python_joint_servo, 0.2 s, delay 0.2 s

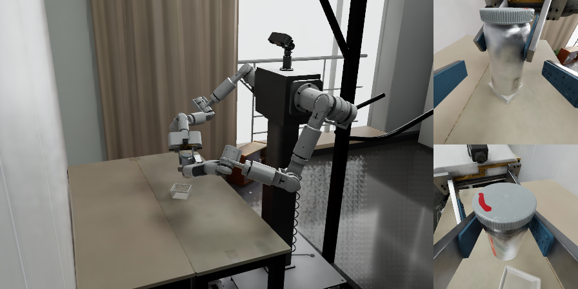R joints -47 76 46 -70 91 53 -61, 506 6 218, 19 89 -41, 98 -21 -1, 52. L joints -112 -91 117 -88 -65 61 57, 502 34 198, 19 -93 -31, -98 -20 0, 94. Camera 946 1615 908, -32 -88 -34, -94 34 0
right.servo_j([-0.817, 1.318, 0.810, -1.224, 1.581, 0.932, -1.058])
right.gripper.move(0.052)
left.servo_j([-1.950, -1.593, 2.035, -1.533, -1.141, 1.061, 0.990])
left.gripper.move(0.094)

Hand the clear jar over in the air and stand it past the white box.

right.gripper.move(0.011)
left.servo_j([-1.946, -1.556, 2.020, -1.589, -1.156, 1.092, 0.955])
